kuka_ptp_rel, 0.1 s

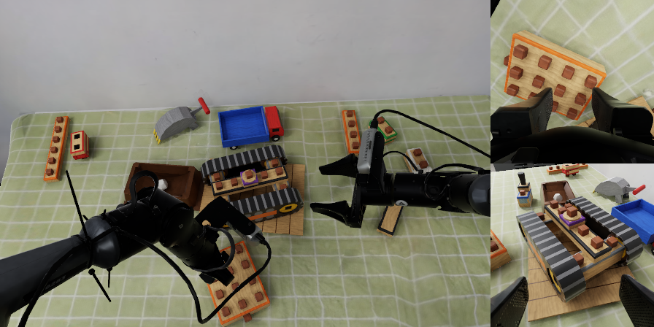R joints -3 110 -47 -89 -63 38, 341 -113 106, 26 88 -41, 96 -28 0, 77. L joints -37 90 -50 -10 46 11, 208 91 77, 2 -17 -98, 69 72 -11, 44. Camera 13 -3 711, 54 5 -84, 1 -100 -5

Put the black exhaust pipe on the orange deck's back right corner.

R: GRIP(77.3)
L: PTP_REL {A1 1.66, A2 -0.14, A3 -0.02, A4 -0.99, A5 0.33, A6 -1.72}
L: GRIP(42.7)
